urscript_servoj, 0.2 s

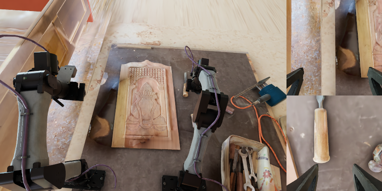R joints -8 134 115 -57 -1 -4, 507 -304 68, 24 -2 -97, -7 -100 0, 49. L joints 12 75 91 -79 5 10, 276 274 307, 47 0 -88, 0 -100 0, 90. Camera -90 -30 874, 55 2 -83, 7 -100 3
servoj([-0.1455, 2.3393, 2.0022, -0.9879, -0.0180, -0.0762]) # right
rq_move(115) # right
servoj([0.2159, 1.3014, 1.5967, -1.3853, 0.0948, 0.1832]) # left
rq_move(0) # left

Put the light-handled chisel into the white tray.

servoj([-0.1190, 2.3845, 2.0601, -0.9289, -0.0135, -0.0388]) # right
rq_move(114) # right
